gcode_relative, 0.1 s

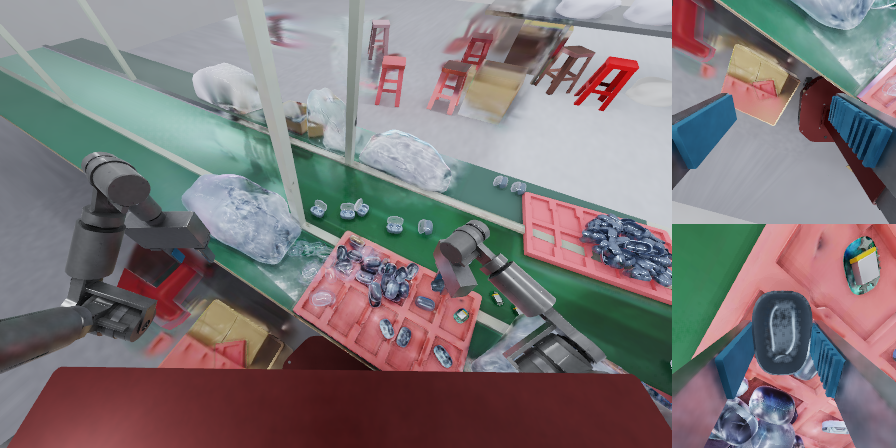R 339 -334 88, -4 -9 -100, -99 -11 5, 40. L 342 389 266, -3 0 -100, 2 -100 0, 74. Base. Camera 59 1 814, 59 1 -81, 1 -100 -1

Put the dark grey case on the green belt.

T1 G91 G1 X20.7 Y-16.9 Z-2.1 A1.1 B-1.5 C-5.3 S35.4
